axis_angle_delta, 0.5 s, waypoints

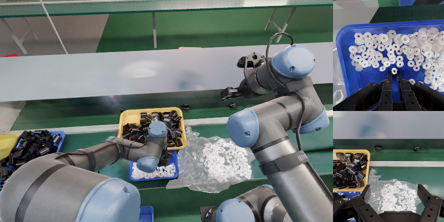R 372 -304 413, 49 2 -87, 3 -100 -1, 88. L 308 5 14, 0 0 -100, 1 100 0, 12. Camera -89 -11 908, 64 -3 -77, -6 -100 -1

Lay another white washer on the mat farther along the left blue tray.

right gripper: 8.8
left position: -0.4 0.0 0.0; rotation: -0.18 -0.96 -0.22 0.3; gripper: 1.7
